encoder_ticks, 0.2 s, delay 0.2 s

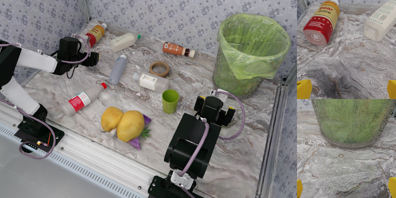R joints -1 82 21 38 3 1, 375 -321 97, 92 -7 -39, -7 -100 2, 93. L joints -3 83 31 22 -12 -4, 395 320 107, 86 17 -48, 17 -98 -5, 80. Camera -248 -322 878, 54 27 -80, 44 -90 -1
2036,2984,2287,2481,2084,2054,93,2011,2988,2405,2300,1908,1999,80

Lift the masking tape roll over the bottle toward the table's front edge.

2036,2984,2287,2481,2084,2054,93,1943,3021,2600,2036,1970,2040,71
